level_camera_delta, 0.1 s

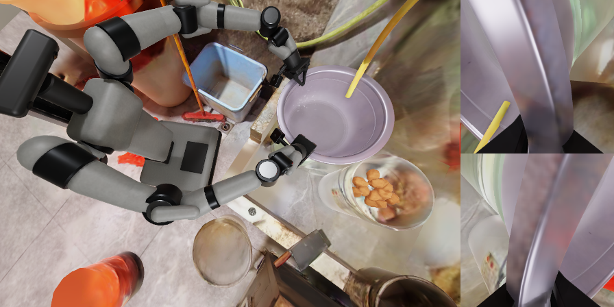R 211 586 151, 56 77 31, 50 -62 61, 17. L 224 583 432, 52 78 -36, -42 60 68, 15. Camera 1063, -12 97 23, 99 12 0

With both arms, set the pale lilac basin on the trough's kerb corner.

R500494500500500500483 L500494500500499500485
